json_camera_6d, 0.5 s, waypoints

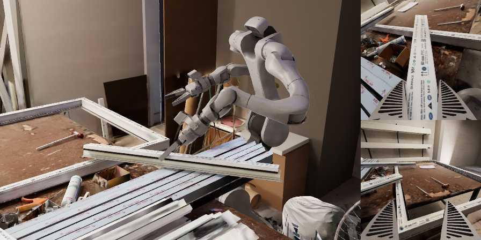R -55 -108 2149, -88 45 -17, -34 -34 88, 119. L -65 161 1746, -68 67 29, 32 -9 94, 82. Camera 887, 0 -94 -34
{"right": {"position": [-0.055, -0.108, 2.149], "rotation": [-0.336, -0.829, -0.447, -0.340, -0.336, 0.879], "gripper": 0.119}, "left": {"position": [-0.065, 0.161, 1.746], "rotation": [-0.658, -0.737, 0.154, 0.318, -0.087, 0.944], "gripper": 0.082}}

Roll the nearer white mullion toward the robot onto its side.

{"right": {"position": [-0.055, -0.108, 2.149], "rotation": [-0.336, -0.829, -0.447, -0.340, -0.336, 0.879], "gripper": 0.119}, "left": {"position": [-0.060, 0.152, 1.767], "rotation": [-0.574, -0.722, 0.387, 0.282, 0.269, 0.921], "gripper": 0.041}}
